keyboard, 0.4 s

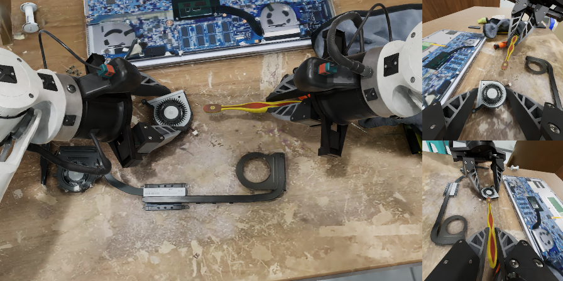R 85 746 369, -65 74 19, 6 -20 98, 12. L -56 773 374, 71 66 27, 36 0 -93, 53. Camera 790, 0 92 40, 100 0 0

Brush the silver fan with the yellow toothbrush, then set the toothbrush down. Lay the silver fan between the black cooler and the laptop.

R> a17 f5 w9 q1 l1 x12 L> a2 f7 e1 x16
